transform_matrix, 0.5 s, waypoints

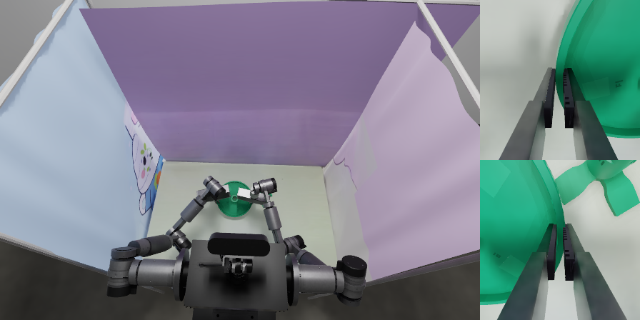R 430 -70 68, 17 1 -98, -20 -98 -4, 6. L 426 119 64, 8 -7 -99, 23 -97 9, 7. Camera -113 4 1416, 52 0 -86, 3 -100 2
right matrix: 0.964 -0.200 0.175 0.430 -0.205 -0.979 0.009 -0.070 0.169 -0.045 -0.985 0.068; gripper: 0.006
left matrix: 0.971 0.226 0.077 0.426 0.232 -0.970 -0.071 0.119 0.059 0.087 -0.994 0.064; gripper: 0.007

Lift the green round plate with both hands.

right matrix: 0.851 -0.169 0.498 0.441 -0.194 -0.981 -0.002 -0.071 0.489 -0.095 -0.867 0.093; gripper: 0.000
left matrix: 0.893 0.197 0.404 0.437 0.249 -0.965 -0.079 0.119 0.375 0.171 -0.911 0.084; gripper: 0.000
